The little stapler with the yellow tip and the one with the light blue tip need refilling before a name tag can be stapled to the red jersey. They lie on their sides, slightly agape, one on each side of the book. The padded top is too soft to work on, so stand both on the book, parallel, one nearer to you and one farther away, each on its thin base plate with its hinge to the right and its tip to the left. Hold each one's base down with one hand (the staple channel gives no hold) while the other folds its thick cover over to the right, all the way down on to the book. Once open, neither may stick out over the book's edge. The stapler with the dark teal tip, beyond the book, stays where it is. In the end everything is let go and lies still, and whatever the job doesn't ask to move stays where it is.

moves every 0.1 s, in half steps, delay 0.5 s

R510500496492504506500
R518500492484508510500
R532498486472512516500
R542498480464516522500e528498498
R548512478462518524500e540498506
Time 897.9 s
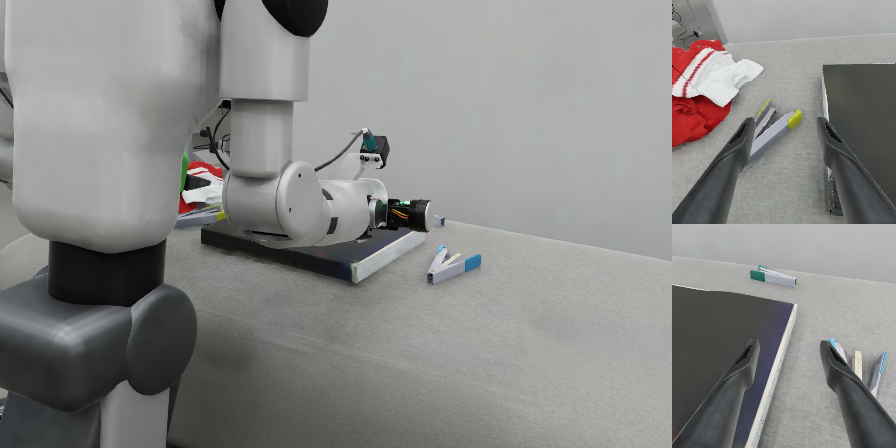C518 R521586533536524590593496464041e484562460 L446587575546525585587508451041e406562504

R548530478458518524500
R544536482464516520500
R536534486472514518500
R526526490480510512500
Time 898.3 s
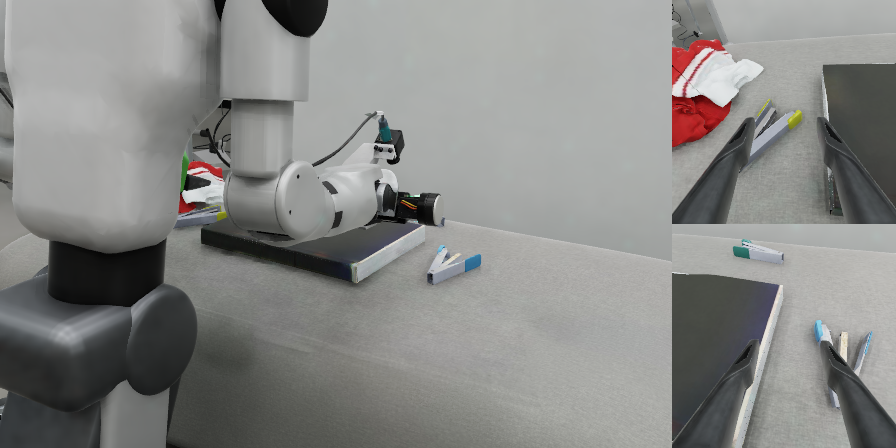C518 R526587531539543582590499457041e485562461 L446587575546525585587508451041e406562504

R518516494486506508500
R510508496494504504500
R504500500
R502500500
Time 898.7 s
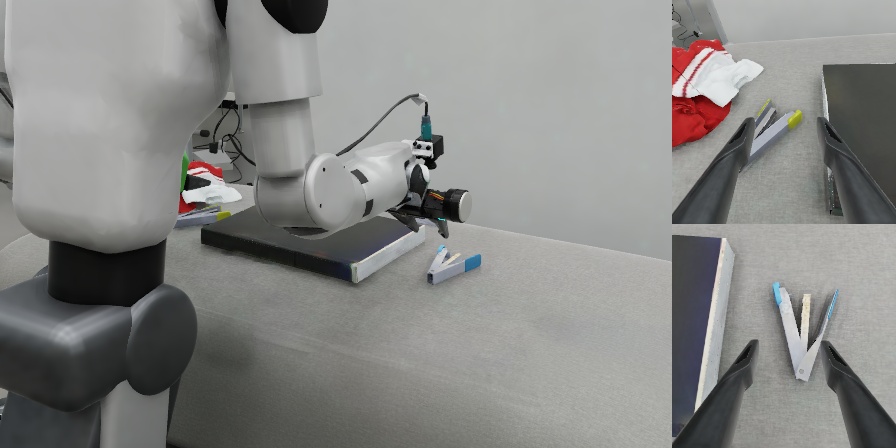C518 R535594526538570561585500447041e492561464 L446587575546525585587508451041e406562504

hold
hold
hold
hold
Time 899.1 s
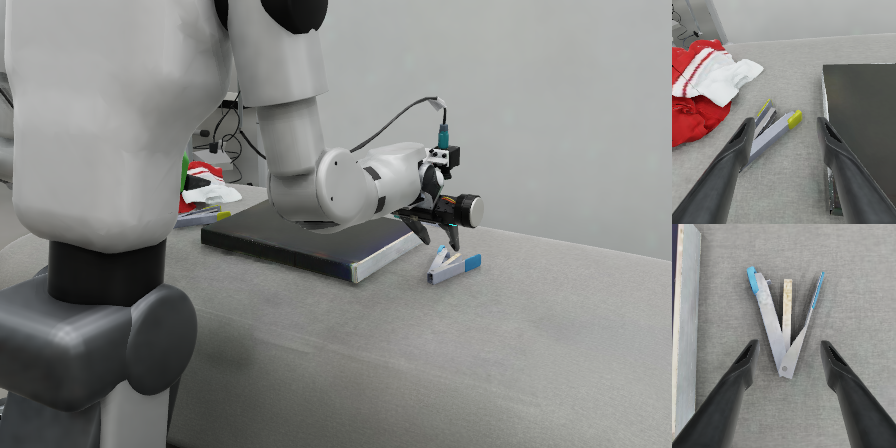C518 R538597525537576553582500443041e495561467 L446587575546525585587508451041e406562504

R498520498 L506498496506508504500
R496540498498500502500 L514496494512514508500
R494546500 L522494488520524514500
R496544502 L530490484528532518500
R496534500 L534488482532538522500
R498522500 L536488482534540522500e476494532
R498510502500498500494 L536488482534540522500
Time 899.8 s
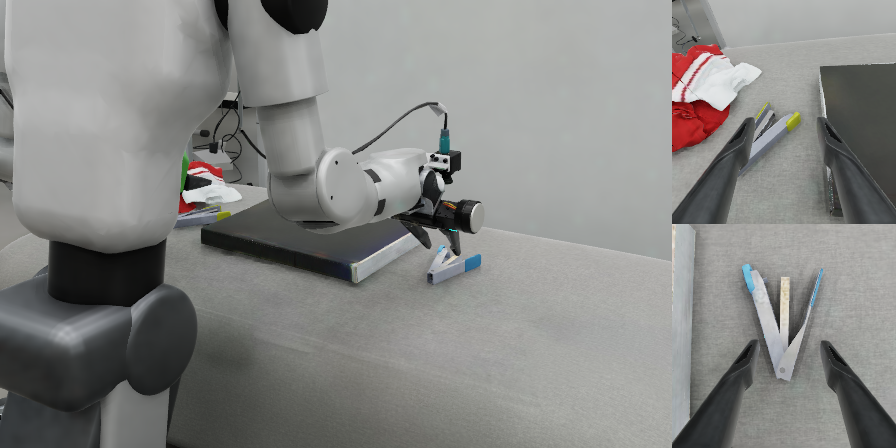C518 R538600525537576553582500443041e495561467 L447586574549524584585511448041e405562505

R498504502500498500494 L538488480534542524500
R498502500500500500488 L538488480534542524500
R498500500500500500488 L536490480534540522500
R500500500500500498488 L536490480534540522500
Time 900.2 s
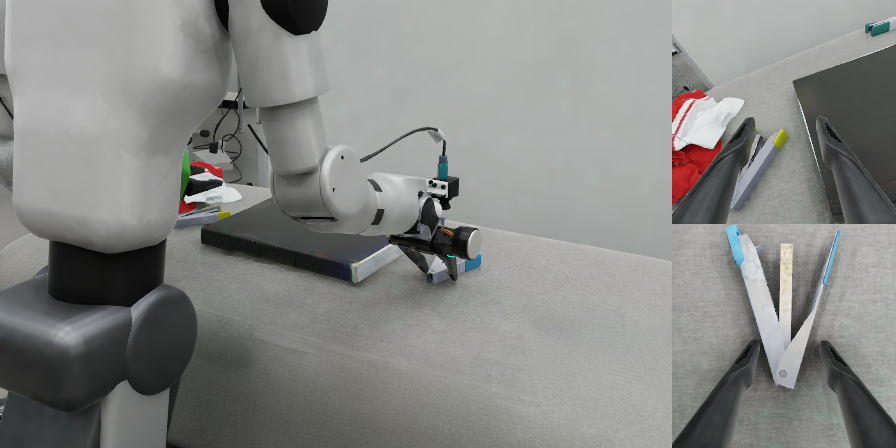C518 R537607524536577552582500443041e496560469 L453584571565515574567534434041e402561508

R500500500500500498488 L538490480534542524500
R498500500500500500488 L542492480536542522500
R498500500500500500488 L546494480536540522500
R498500500500500500489 L546496478534540522500
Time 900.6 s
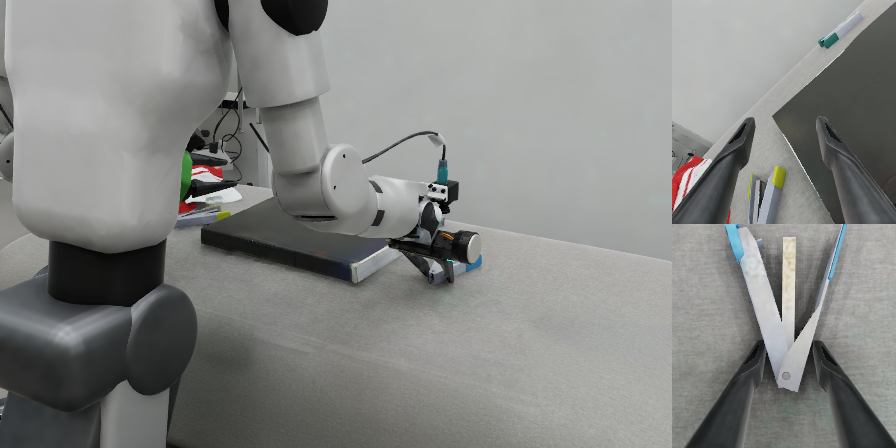C518 R537608525536577553582501443027e496560470 L462582566585511552534563431041e399560516

R500502500500500500490 L546496478534540522500
R500502500500500500494 L546496480536542522500
R500500500498500500494 L544494480534540522500
R500500500498500500494 L542494482534538522500
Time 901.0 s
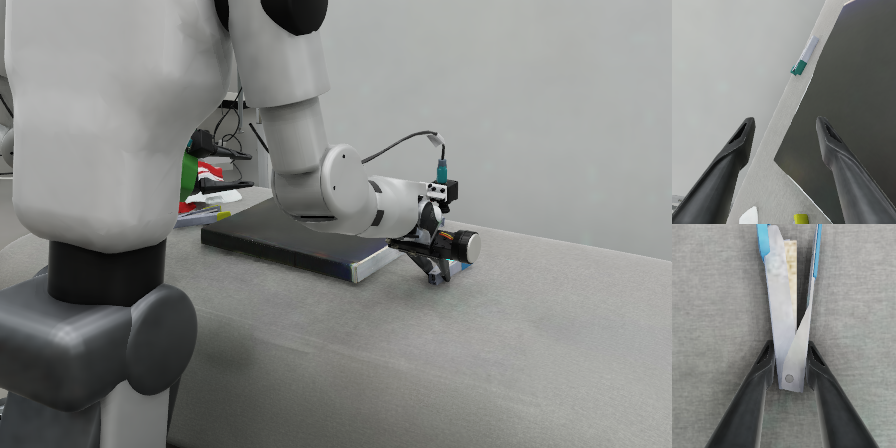C518 R537608525536577553582500443019e496560470 L470580562594515530506581442041e400558523

R500500500500500500504 L542496480534538520500
Re508498494 L538496484528532516500
Re510498494 L532496486522526514500
L522496490516520510500
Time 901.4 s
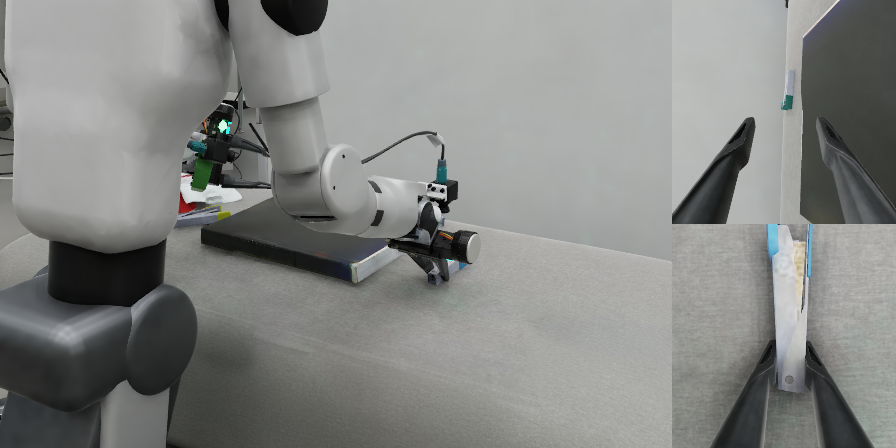C518 R537608525537577553582500443017e496560470 L479580557596527506477591467041e405555531

L516496494510514508500
L508500498506506504500
hold
hold
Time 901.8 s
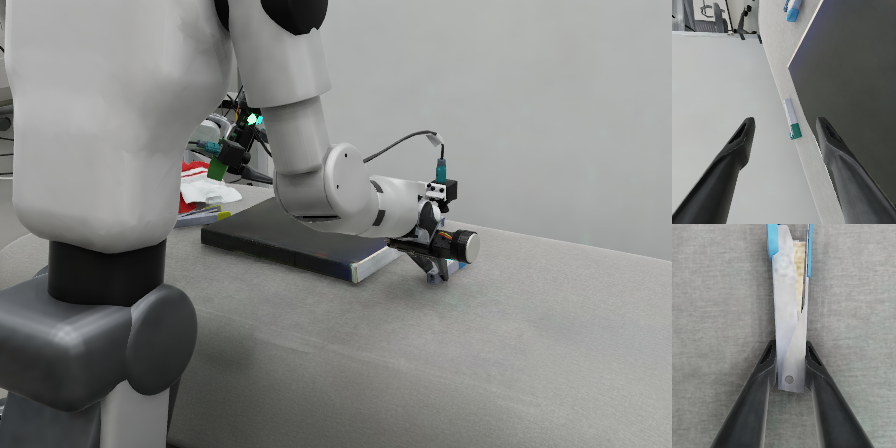C518 R537608525537577553582500443017e497560470 L487580553591540490459591495041e412552537

hold
hold
R500486498500498502500
R500472500500496504500
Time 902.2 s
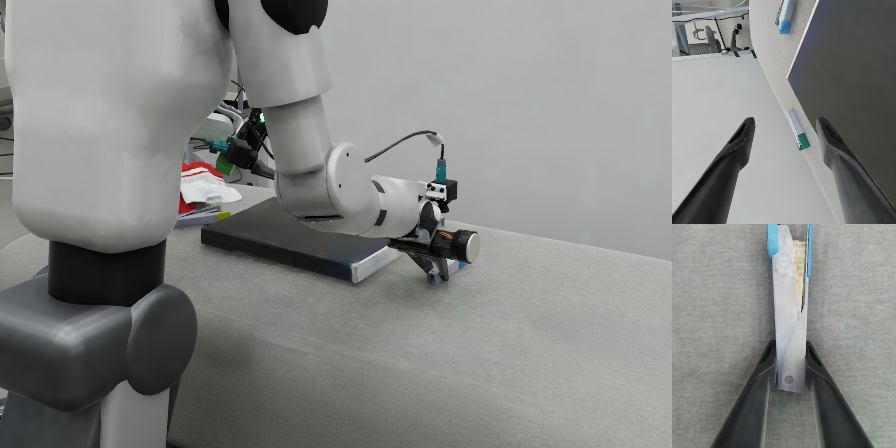C518 R537608525536577553582500443017e497560469 L490579552588545486455589505041e415550539

R498446504502492504500
R496430504504490506500
R462438520508476516500
R428450534512462524500
R408462542514456528500
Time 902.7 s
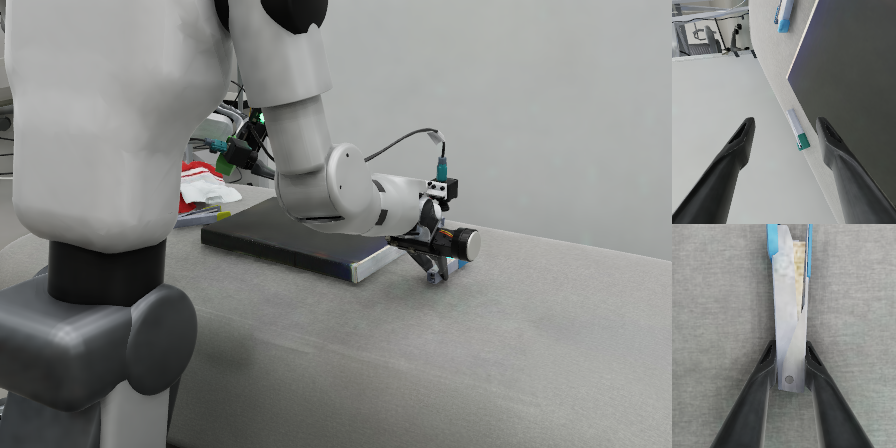C518 R537607524535578552583501444017e497560468 L490579552588545486455589505041e415550539

R402472544514454530500
R404474544512456532500
R408474542512458530500
R422478536512464524500
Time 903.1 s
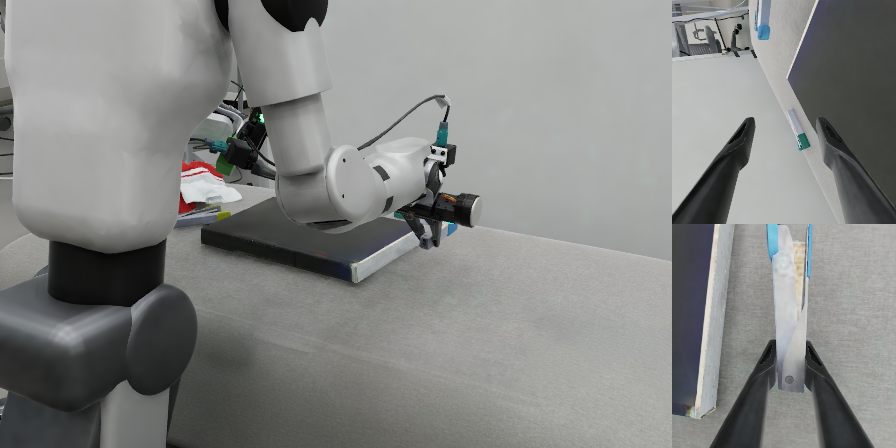C518 R531595527519578559589511456017e497560465 L490579552588545486455589505041e415550539

R436480530510470520500
R452486522506478514500
R468488516504484510500
R484492510504492506500
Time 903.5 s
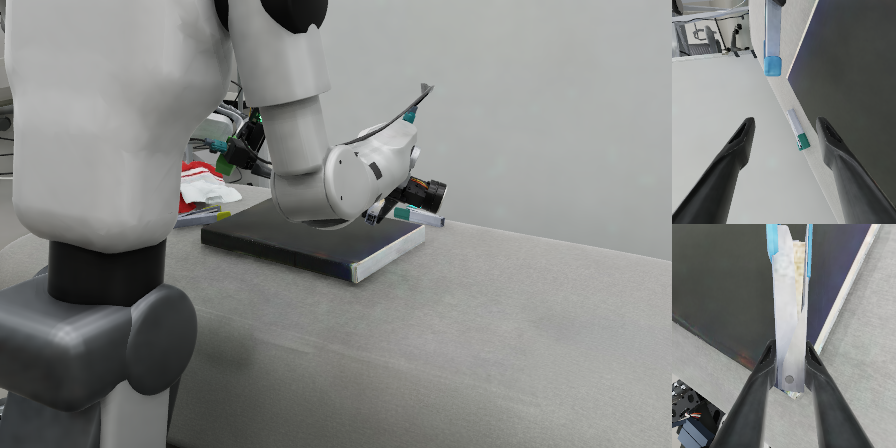C518 R511589535481573566593535488017e496561468 L490579552588545486455589505041e415550539

R496496506
hold
hold
hold
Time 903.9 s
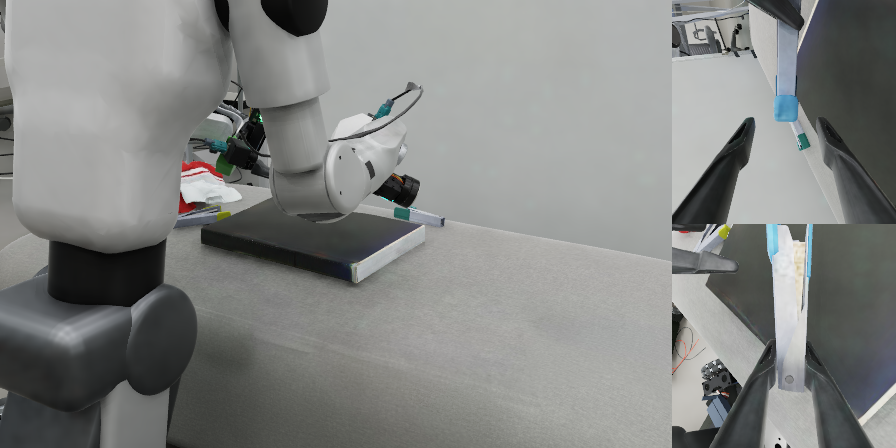C518 R499586540459566563588547508017e495560472 L490579552588545486455589505041e415550539

hold
hold
hold
hold
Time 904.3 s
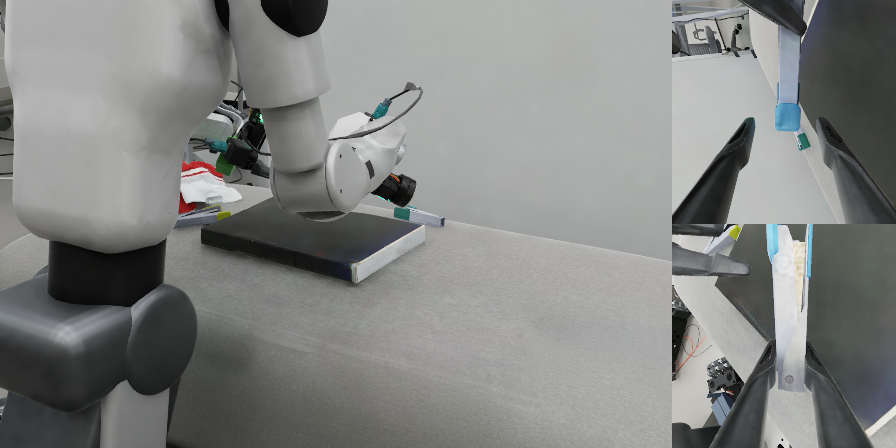C518 R498586541457564563587549510017e495560473 L490579552588545486455589505041e416550539

L512508496502500502500
L524516494504500504500
L530516494
L530514494
L524510496
L516506498
L508502500500500500494
L504498500500500500494
L500498500500500500488
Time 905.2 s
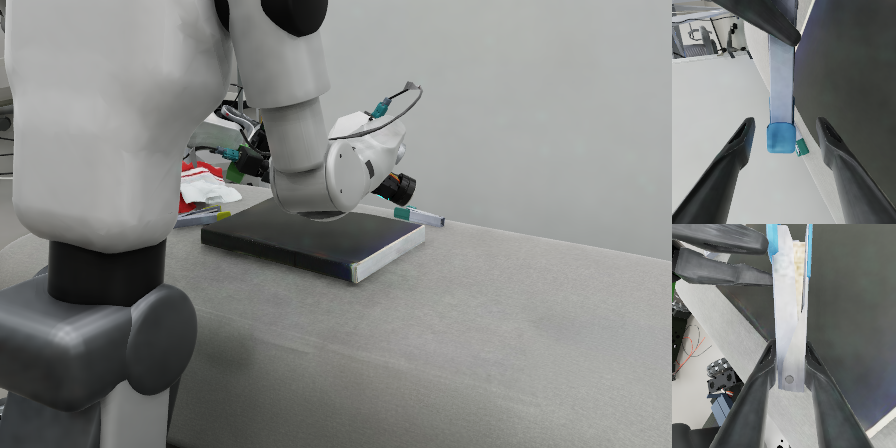C518 R498586541457564563587549510017e495560473 L494583551587547487453588506041e420550538

L500498500500500500488
L500500500500500500488
L500500500500500500488
L500500500500500500488
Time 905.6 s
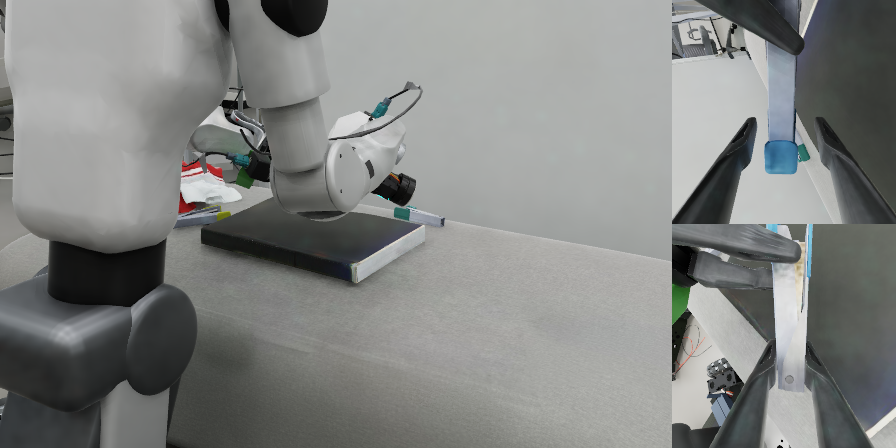C518 R498586541457564563587549510017e495560473 L497584550587547487453588506038e424550537

L500500500500500500490
L498500502500500500492
L498500502500500500495
L500502500500500500495
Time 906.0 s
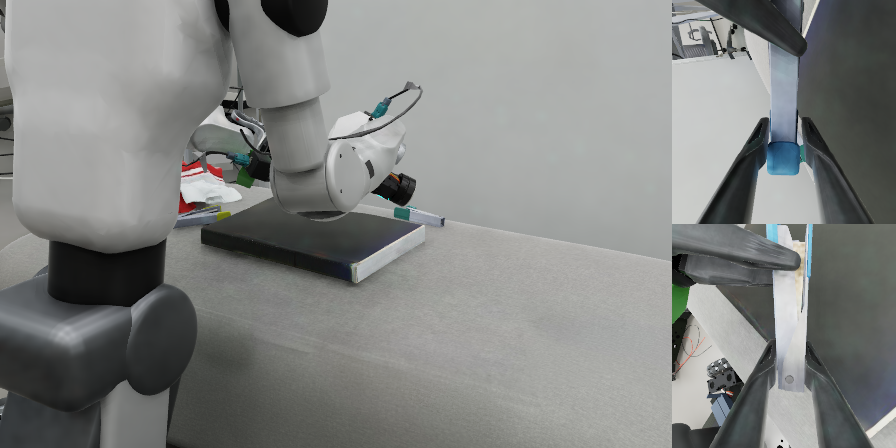C518 R498586541457564563587549510017e495560473 L497584550587547487454588506020e424550537

L500502500500500502504
hold
hold
hold
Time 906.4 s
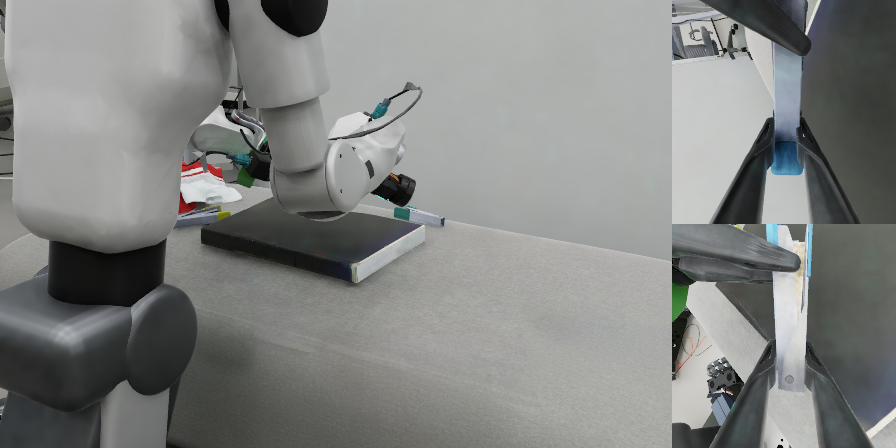C518 R498586541457564563587549510017e495560473 L497583550587547487454588507015e424550537

hold
R500498500500500500524
R500498500500500500524
R500502498498500500515
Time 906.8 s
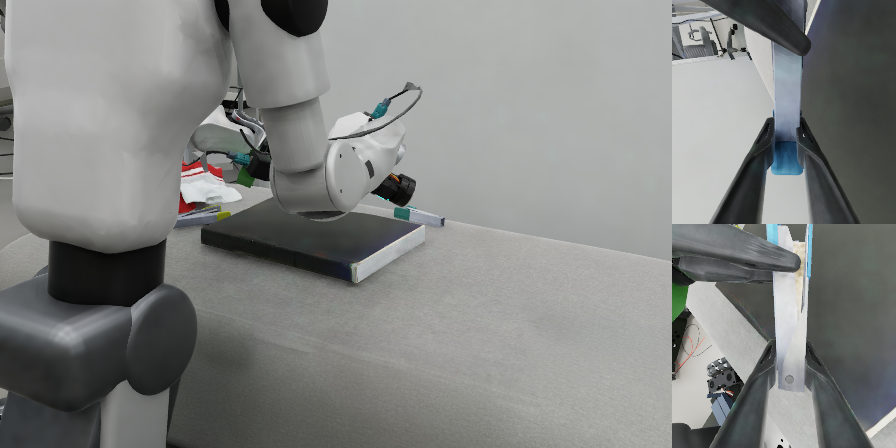C518 R498586541457564563587549510017e495560473 L498583550587547486454588506015e424550537

hold
R506494490
R512484482e518498480
R522474472502494496500e530496470 L496500502498492506500
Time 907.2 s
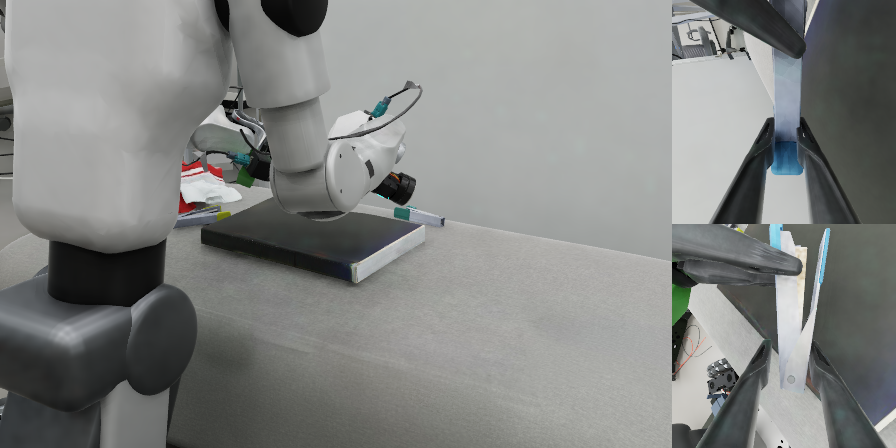C518 R498585541457564564587549511032e495560473 L497584550587547487453588506015e424550537

R526468464502488490500 L494500504496482514500
R524482478506476482500 L488500508492470522500
R516496492510466476500 L484498510490464530500
R512500500510464474494e550478502 L482498510488460534500
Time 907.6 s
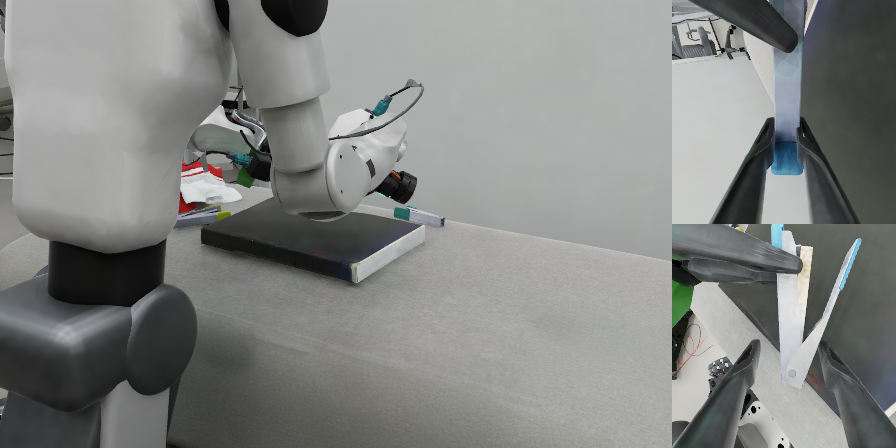C518 R498584540456564563587549510040e496560472 L497584550587548487453588506015e424550537

R512502502510462474494e552472504 L482498510488456534500
R516504500508462472493 L482498508486454534500
R514502500510464474500 L474500516488452544500e516444554
R514502500510462474500 L468506516488446552500e528450540
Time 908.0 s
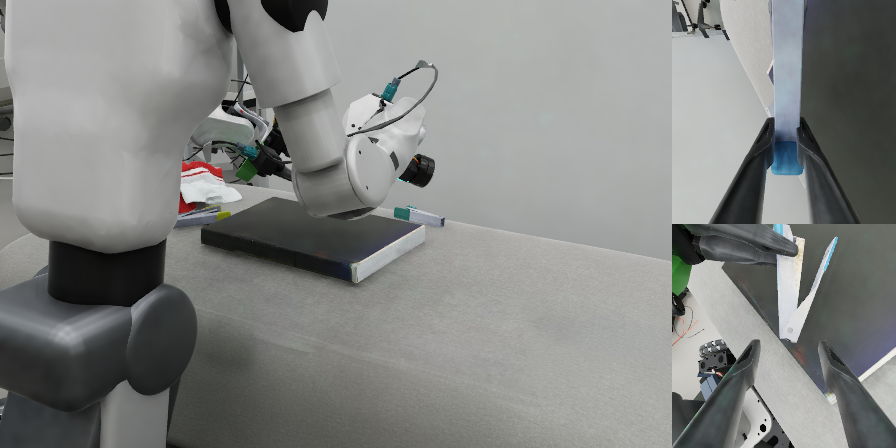C518 R503579535454566560588540524040e503558469 L495584552580559499441580495015e422550537

R516502500510462472500 L464510518486442556500e538460522
R520504498508466472500 L464512518486444556500e544472506
R518504500506470474500 L470510514486448550500
R516502500506476478500 L480508508490460534500
